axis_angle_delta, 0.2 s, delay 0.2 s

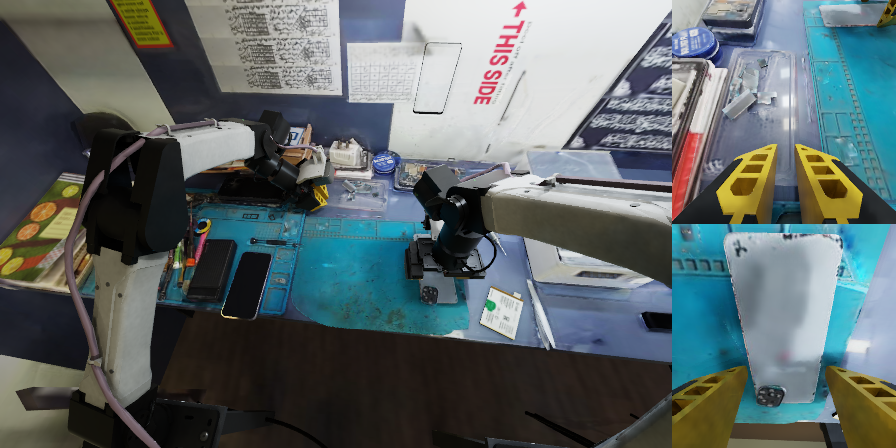R 299 -153 17, 1 -1 -100, 7 -100 1, 76. L 468 97 18, -1 -70 -71, -100 1 1, 16. Camera 56 -2 560, 53 9 -84, 10 -99 -5

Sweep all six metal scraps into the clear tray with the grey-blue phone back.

right position: 0.1 0.1 0.7; gripper: 8.1
left position: 0.0 0.0 0.8; rotation: 0.17 -0.99 0.02 0.3; gripper: 2.8
